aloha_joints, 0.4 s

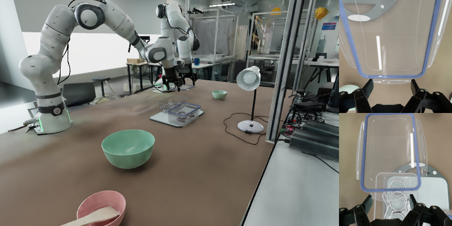R joints 42 33 20 -101 -7 146 -29, 339 119 133, 2 28 -96, 100 6 4, 79. L joints -31 -10 -5 -154 17 134 38, 326 347 128, 1 26 -97, -100 -6 -3, 79. Camera 1078 -961 465, -55 76 -36, 81 58 -1
[-0.545, -0.172, -0.092, -2.680, 0.303, 2.341, 0.662, 0.90, 0.739, 0.572, 0.356, -1.755, -0.115, 2.551, -0.512, 0.90]

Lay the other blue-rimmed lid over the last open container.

[-0.608, 0.058, -0.158, -2.442, 0.248, 2.270, 0.629, 0.45, 0.569, 0.399, 0.416, -2.042, 0.003, 2.654, -0.646, 0.44]
